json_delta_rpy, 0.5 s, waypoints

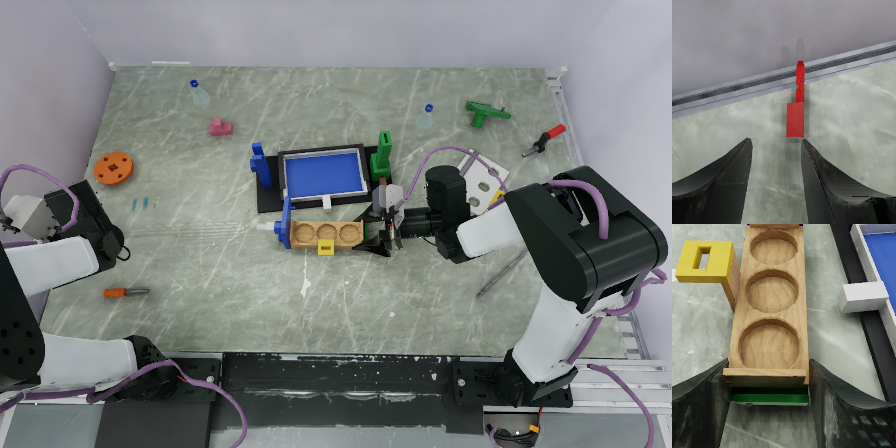R 276 -41 24, 0 97 -25, 100 0 1, 52. L 231 519 33, 16 84 -51, 97 -23 -6, 36. Camera 1 -1 720, 39 1 -92, 1 -100 0

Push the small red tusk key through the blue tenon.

{"right": {"rotation": {"roll": 0.0, "pitch": -0.1, "yaw": -0.1}, "grip": 0.13}, "left": {"position": {"x": 13.3, "y": 7.5, "z": -11.4}, "rotation": {"roll": -0.5, "pitch": -2.6, "yaw": -1.5}, "grip": 0.39}}
